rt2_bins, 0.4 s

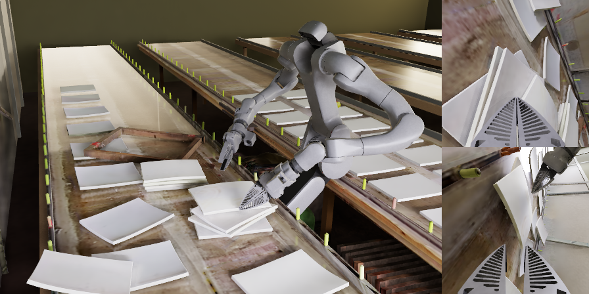R 359 -83 107, 60 69 -40, 27 30 92, 38. L 403 259 75, 67 -31 -67, 48 -51 72, 0. Camera 998 1694 875, -32 -88 -34, -94 34 0

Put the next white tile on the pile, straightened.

0 103 182 93 128 128 129 173 128 128 128 128 128 128 255
